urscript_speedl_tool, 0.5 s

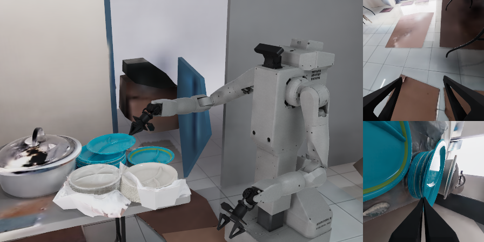R -287 789 1944, -58 52 -63, -34 -86 -39, 2. L 202 1077 1442, -63 62 -47, -50 15 86, 89. Base. Camera 922, 0 34 94, 100 0 0

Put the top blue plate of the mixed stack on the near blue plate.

speedl(in_tool([0.060, -0.037, -0.073, -0.08, -0.02, 0.02]), a=5) # right
rq_move(255) # right
speedl(in_tool([0.000, 0.000, 0.000, 0.00, 0.00, 0.00]), a=5) # left
rq_move(3) # left
set_base([0.000, 0.000, 0.002])
